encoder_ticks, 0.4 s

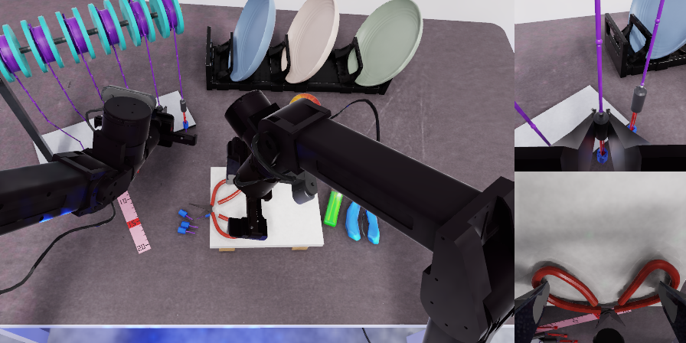R joints 34 111 86 -53 -16 126, 307 -32 85, -1 35 -94, -100 -3 0, 91. L joints -28 108 61 20 -14 -7, 476 96 112, 87 -20 -44, -23 -97 -1, 10. Camera 8 -19 712, 50 -8 -86, -3 -100 8
2440,3305,3026,1446,1867,3477,91,1731,3281,2741,2276,1884,1971,10

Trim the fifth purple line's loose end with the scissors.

2440,3305,3026,1446,1867,3477,92,1722,3167,2581,2326,1916,1989,0
